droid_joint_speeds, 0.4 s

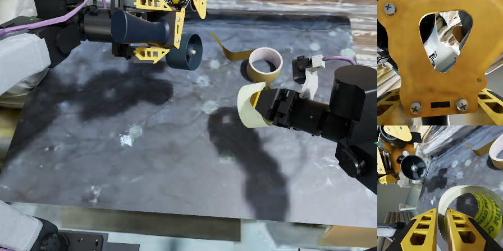R joints 20 75 33 13 -32 41, 306 -101 163, 51 76 -41, 26 -59 -77, 11. L joints -10 100 73 -2 76 -109, 376 82 276, 4 -99 -11, 74 -5 67, 60. Camera 27 -7 663, 40 8 -92, 7 -100 -5

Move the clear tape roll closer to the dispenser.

[0.07, 0.62, 0.06, 1.38, 0.05, 0.80, 1.00, 0.00, 0.00, 0.00, 0.00, 0.00, 0.00, 0.77]
